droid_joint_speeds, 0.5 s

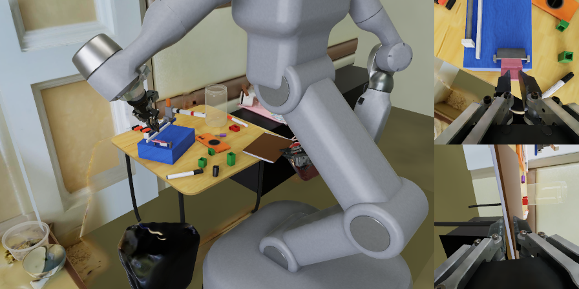R joints -90 67 -22 52 -38 -19 75, 125 -223 7, 97 4 -25, 25 2 97, 15. L joints 41 -34 18 -99 -18 31 39, 396 182 152, 19 -46 -87, -92 -40 1, 13. Camera -568 827 713, 62 -62 -48, -70 -71 0

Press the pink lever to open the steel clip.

[-0.28, -0.26, 0.09, 0.63, -0.07, -0.22, -0.17, 1.00, 0.00, 0.00, 0.00, 0.00, 0.00, 0.00, 0.00, 0.86]
